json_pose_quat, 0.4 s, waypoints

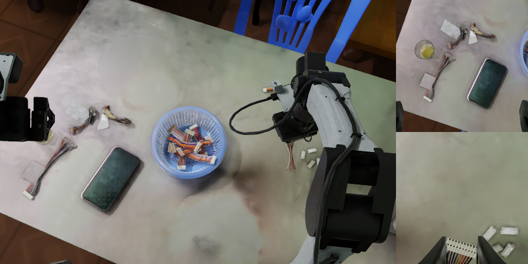R 367 -247 73, 6 2 -100, 35 -94 1, 26. L 268 273 319, 46 -1 -89, 0 -100 2, 98. Camera 0 -42 872, 42 2 -91, 4 -100 0
{"right": {"position": [0.367, -0.247, 0.073], "rotation": [0.002, -0.984, -0.178, -0.029], "gripper": 0.026}, "left": {"position": [0.268, 0.273, 0.319], "rotation": [0.008, 0.971, 0.002, 0.239], "gripper": 0.098}}

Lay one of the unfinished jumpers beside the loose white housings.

{"right": {"position": [0.357, -0.360, 0.069], "rotation": [-0.021, -0.992, -0.107, -0.065], "gripper": 0.021}}
